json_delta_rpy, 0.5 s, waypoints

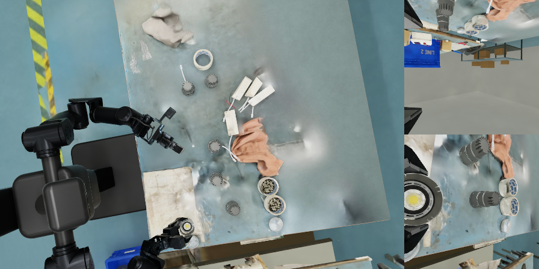R 394 -271 121, 71 6 -71, 6 -100 -2, 73. L 458 72 280, 71 -71 0, 0 1 100, 107. Camera 536 85 1464, 1 4 -100, 98 -20 0

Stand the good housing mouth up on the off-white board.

{"right": {"position": {"x": -1.5, "y": -3.8, "z": 0.2}, "rotation": {"roll": -1.2, "pitch": 0.1, "yaw": -0.2}, "grip": 0.45}, "left": {"position": {"x": 19.1, "y": -71.9, "z": -55.6}, "rotation": {"roll": 25.0, "pitch": -4.0, "yaw": -10.9}}}
